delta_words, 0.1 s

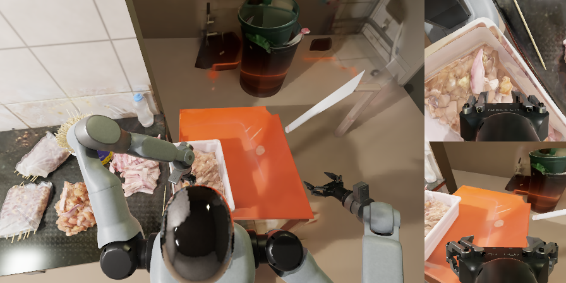R 424 963 401, -35 59 73, 91 3 41, 102. L -121 1154 443, 0 100 0, -91 0 42, 46. Camera 1201, 0 86 51, 100 0 0

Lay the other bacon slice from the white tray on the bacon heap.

L right 16 down 5 near 24 cw 3 open 1
